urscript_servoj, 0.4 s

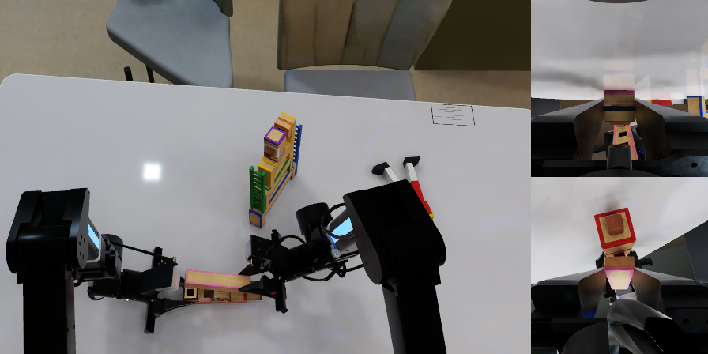R joints 17 141 68 -2 -56 -62, 326 11 72, -12 86 -49, -97 0 23, 31. L joints 3 155 71 -14 63 103, 321 126 16, -2 -87 -50, 100 -3 1, 31. Camera 6 -11 1023, 50 -2 -86, -4 -100 1
servoj([0.2977, 2.4655, 1.1784, -0.0341, -0.9850, -1.0780]) # right
rq_move(160) # right
servoj([0.0578, 2.7107, 1.2422, -0.2473, 1.0939, 1.7891]) # left
rq_move(160) # left

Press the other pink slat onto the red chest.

servoj([0.3387, 2.4477, 1.1255, 0.0533, -0.9065, -1.0402]) # right
rq_move(255) # right
servoj([0.0582, 2.7107, 1.2421, -0.2483, 1.0938, 1.7912]) # left
rq_move(255) # left
